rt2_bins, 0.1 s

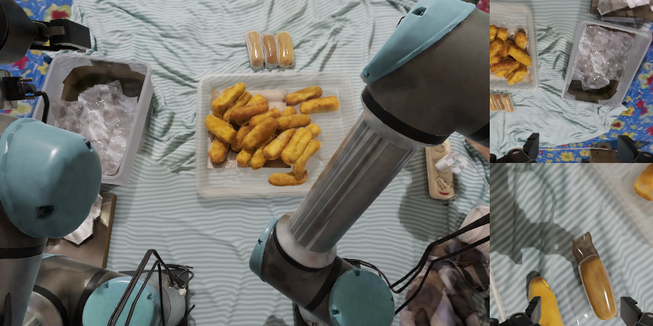R 602 -479 99, -1 0 -100, 59 81 -1, 87. L 373 273 490, 50 2 -86, -3 100 0, 88. Camera 35 12 908, 34 -3 -94, -3 -100 2

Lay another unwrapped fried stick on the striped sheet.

0 124 150 128 127 129 108 1 128 128 128 128 128 128 0
